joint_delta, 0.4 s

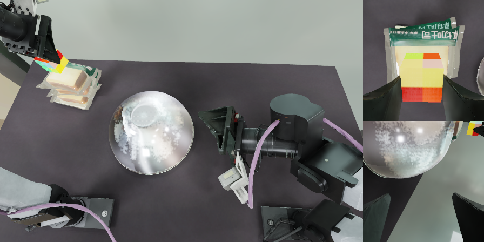R joints 36 64 26 5 -38 -111, 220 -51 142, 17 89 -43, 9 42 90, 87. L joints 16 105 100 -61 12 26, 399 401 181, 44 -10 -89, -22 -97 -1, 48. Camera 54 1 555, 39 4 -92, 4 -100 -3

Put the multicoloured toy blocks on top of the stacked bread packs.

R500500500500500500501 L498519457533490496489
